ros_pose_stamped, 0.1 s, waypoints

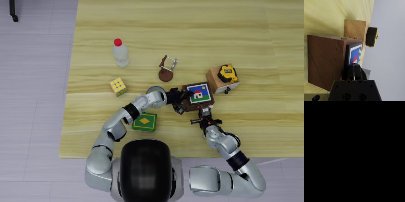R 278 -197 59, 81 10 -57, -21 97 -13, 5. L 338 -153 86, 33 -88 -34, 20 -28 94, 0. Camera -32 7 975, 35 0 -94, 4 -100 2
right_pose: {position: {x: 0.2777, y: -0.1966, z: 0.0589}, orientation: {x: -0.122, y: 0.878, z: -0.008, w: 0.463}}
right_gripper: {position: 0.0049}
left_pose: {position: {x: 0.3385, y: -0.1531, z: 0.0860}, orientation: {x: 0.797, y: 0.181, z: 0.079, w: 0.571}}
left_gripper: {position: 0.0000}

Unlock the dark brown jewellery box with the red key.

right_pose: {position: {x: 0.2766, y: -0.1938, z: 0.0573}, orientation: {x: -0.184, y: 0.856, z: -0.122, w: 0.467}}
right_gripper: {position: 0.0000}
left_pose: {position: {x: 0.3343, y: -0.1504, z: 0.0751}, orientation: {x: 0.785, y: 0.258, z: 0.003, w: 0.564}}
